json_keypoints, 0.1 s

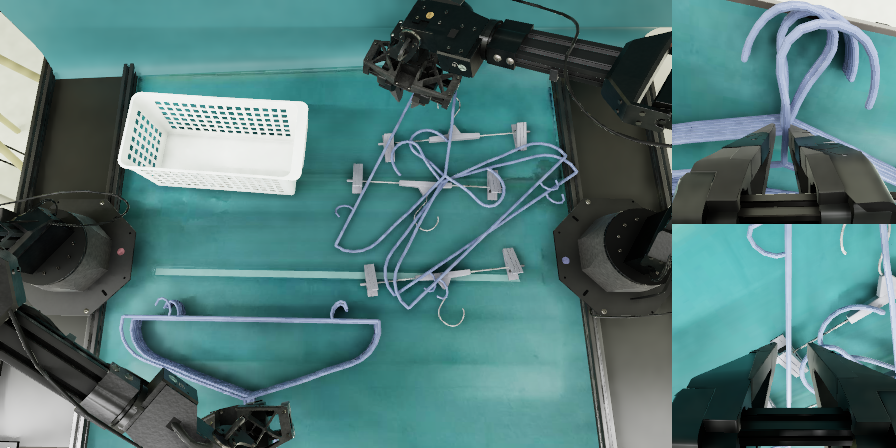R 271 -112 99, 8 -7 -99, -47 -88 3, 16. L -260 146 80, 1 1 -100, -21 98 0, 4. Camera -144 5 799, 26 1 -97, 0 -100 -1
{"right": {"points": [261.8, -103.5, 218.3, 279.7, -96.5, 98.5, 262.8, -128.2, 99.5]}, "left": {"points": [-261.1, 144.9, 199.8, -262.6, 157.3, 79.9, -257.5, 134.1, 79.8]}}

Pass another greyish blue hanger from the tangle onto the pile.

{"right": {"points": [261.3, -104.3, 216.8, 279.0, -97.4, 96.9, 261.7, -130.2, 98.2]}, "left": {"points": [-261.1, 144.9, 199.5, -262.1, 155.5, 79.5, -257.8, 136.0, 79.4]}}
